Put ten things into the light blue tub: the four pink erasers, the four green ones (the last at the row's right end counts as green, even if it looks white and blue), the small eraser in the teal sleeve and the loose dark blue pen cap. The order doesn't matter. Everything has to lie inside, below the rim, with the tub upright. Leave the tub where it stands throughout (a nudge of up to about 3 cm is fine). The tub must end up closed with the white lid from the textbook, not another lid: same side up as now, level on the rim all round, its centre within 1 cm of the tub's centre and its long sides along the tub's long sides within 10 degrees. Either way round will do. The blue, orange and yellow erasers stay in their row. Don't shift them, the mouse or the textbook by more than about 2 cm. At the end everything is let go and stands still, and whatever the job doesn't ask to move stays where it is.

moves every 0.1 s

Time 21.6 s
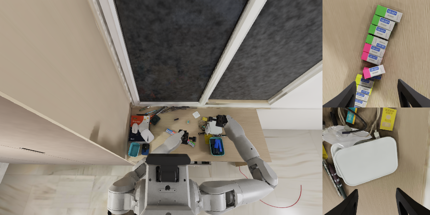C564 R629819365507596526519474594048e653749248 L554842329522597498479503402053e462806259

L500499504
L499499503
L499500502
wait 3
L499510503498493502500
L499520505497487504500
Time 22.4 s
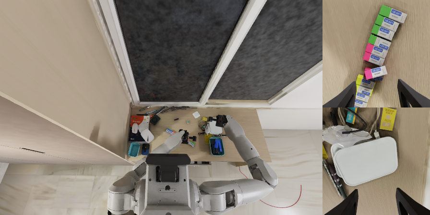C564 R629819365507596526519474594048e653749248 L554844330520598499485502401053e463805259

L499523504497489503500
L502518500498494502500
L502514497499496501500
L502511497499497501500e511501488
L501506498e509501490
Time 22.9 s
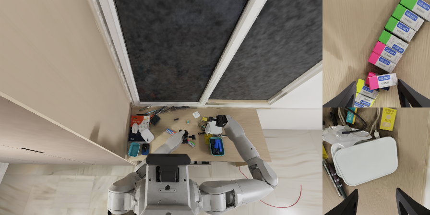C564 R629819365507596526519474594048e653749248 L554851332517598499497500400053e467805257

L502503497
L502500497
L501500498
hold
hold
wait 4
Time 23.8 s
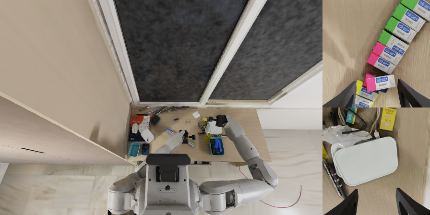C564 R629819365507596526519474594048e653749248 L554852332517598499497499400053e468805256

hold
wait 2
L503500498500500500495
L504500497500500500495
L504500497500500500488
L501500499501500500488
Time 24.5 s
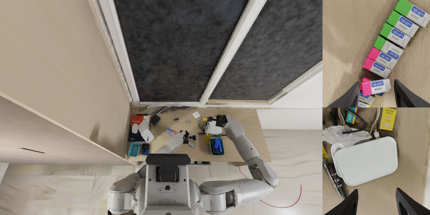C564 R629819365507596526519474594048e653749248 L556852330518598498496499400041e469805256

L499500501501500500488
L498501501500499500488
L499500501500499500488
L499501501500500500494
L499501501500500500494
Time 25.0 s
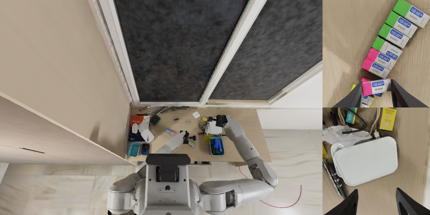C564 R629819365507596526519474594048e653749248 L556852330518598498496499400036e469806255

L498500501500499500494
L499500501500499500504
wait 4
L498486501
L496472501
L478471503506500502500
L460477507511500504500
